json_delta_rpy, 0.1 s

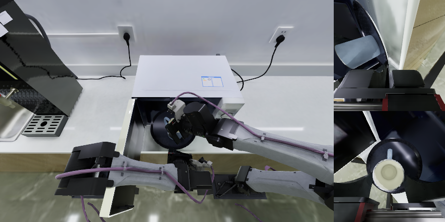R 217 -28 133, 49 60 -63, 77 -64 -1, 87. L 137 -9 70, 79 -7 -61, -61 8 -79, 5. Camera -48 12 668, 56 0 -83, 0 -100 0

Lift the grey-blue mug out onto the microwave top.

{"right": {"position": {"x": 0.2, "y": 0.1, "z": -0.3}}, "left": {"grip": 0.00}}
